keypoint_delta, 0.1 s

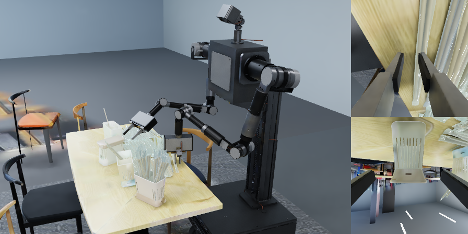R -268 807 1906, -66 50 -56, 65 1 -76, 82. L 12 906 1766, -2 99 13, -99 0 -14, 17. Camera 927, 0 34 94, 100 0 0

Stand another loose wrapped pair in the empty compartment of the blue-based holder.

R500500500497500503503500496 L493492499503500502494501500
